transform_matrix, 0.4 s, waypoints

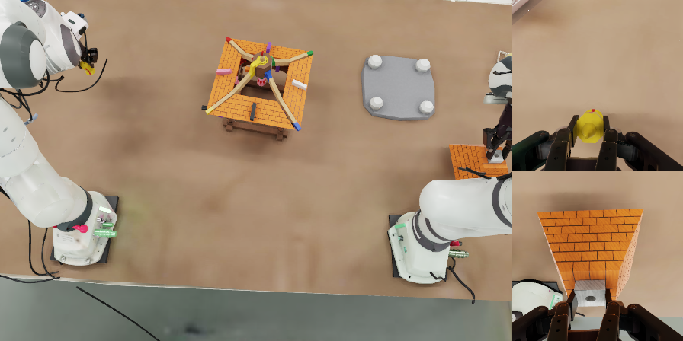R 223 -729 160, -51 -2 -86, 5 -100 -1, 38. L 509 608 100, 24 5 -97, 21 -98 0, 34. Camera -262 -6 1205, 35 0 -94, 5 -100 2
right matrix: 0.861 0.055 -0.506 0.223 0.053 -0.998 -0.018 -0.729 -0.506 -0.011 -0.862 0.160; gripper: 0.038
left matrix: 0.949 0.210 0.236 0.509 0.203 -0.978 0.053 0.608 0.242 -0.002 -0.970 0.100; gripper: 0.034

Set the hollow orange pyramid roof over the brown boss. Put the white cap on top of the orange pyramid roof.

right matrix: 0.774 0.487 -0.404 0.256 0.443 -0.873 -0.204 -0.616 -0.452 -0.021 -0.892 0.254; gripper: 0.000
left matrix: 0.949 0.209 0.238 0.510 0.202 -0.978 0.054 0.610 0.244 -0.003 -0.970 0.101; gripper: 0.000
